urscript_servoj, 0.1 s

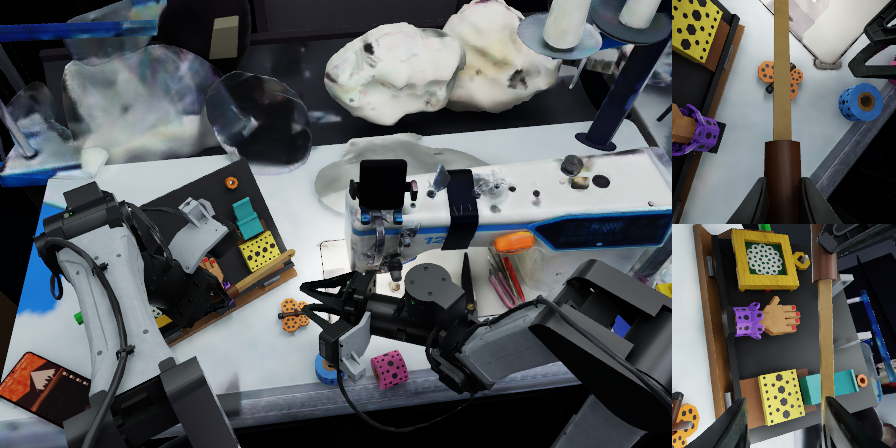R joints 39 97 24 62 -26 -73, 270 98 124, 42 89 -16, 39 -2 92, 38. L joints 22 85 73 -77 32 65, 267 222 170, 21 -49 -85, -71 -67 21, 17. Camera -95 109 820, 58 -7 -81, -13 -99 0
servoj([0.6733, 1.6843, 0.4218, 1.0907, -0.4552, -1.2818]) # right
rq_move(156) # right
servoj([0.3909, 1.4895, 1.2743, -1.3467, 0.5630, 1.1406]) # left
rq_move(212) # left

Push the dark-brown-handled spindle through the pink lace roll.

servoj([0.6587, 1.7004, 0.4495, 1.1316, -0.5531, -1.3166]) # right
rq_move(158) # right
servoj([0.3671, 1.4459, 1.2029, -1.3181, 0.5888, 1.1315]) # left
rq_move(255) # left
